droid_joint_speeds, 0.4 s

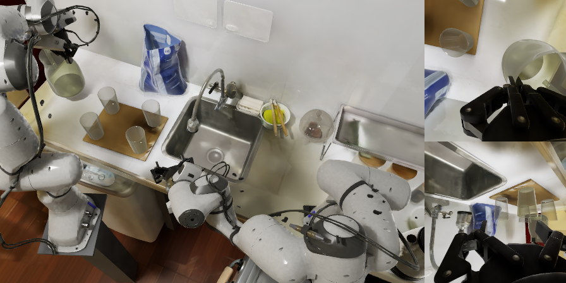R joints -16 -61 104 -134 -7 167 90, 151 119 165, 80 32 -50, -37 93 0, 89. L joints 7 5 3 -118 0 124 15, 559 570 239, 1 0 -100, 11 99 0, 7. Camera -428 -56 1222, 53 2 -85, 4 -100 0

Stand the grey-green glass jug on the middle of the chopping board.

[0.00, 0.00, 0.00, 0.00, 0.00, 0.00, 0.00, 0.00, -0.06, -0.16, -0.01, 0.01, -0.01, -0.17, -0.71, 1.00]
